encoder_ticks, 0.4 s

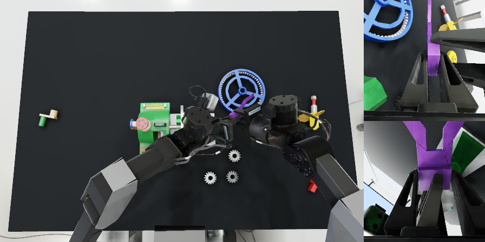R joints 21 94 -92 31 9 86, 431 -157 161, 41 46 -79, -79 -26 -56, 34. L joints -53 126 -117 4 -1 -32, 428 -149 157, 41 -78 -47, -32 -61 73, 11. Camera 325 3 853, 14 0 -99, 0 -100 0
2291,3112,997,2400,2153,3029,34,1442,3477,715,2094,2037,1689,11

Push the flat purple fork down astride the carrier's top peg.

2290,3108,1001,2399,2153,3028,48,1440,3471,730,2075,2041,1688,0
